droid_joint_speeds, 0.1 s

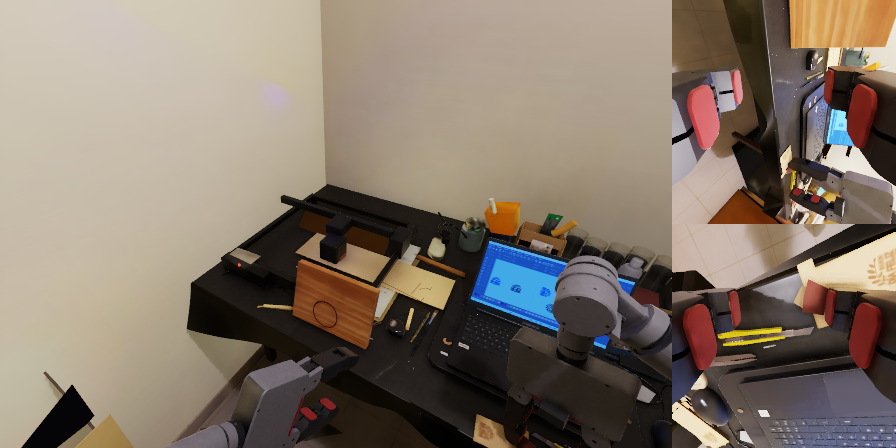R joints 143 -69 38 90 55 -119 101, 410 -429 32, -15 -13 -98, 75 63 -19, 106. L joints -71 -94 152 -123 29 62 -101, 529 1 101, 61 -55 -57, 43 -38 82, 106. Torso joints 582. Base. Camera 130 1 802, 83 0 -56, 0 -100 -1

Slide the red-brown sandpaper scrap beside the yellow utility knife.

[-0.04, 0.05, 0.02, 0.07, 0.01, 0.00, 0.00, 0.00, 0.00, 0.00, 0.00, 0.00, 0.00, 0.00, 0.00, 0.00, 0.000, 0.000, 0.000, 0.00]
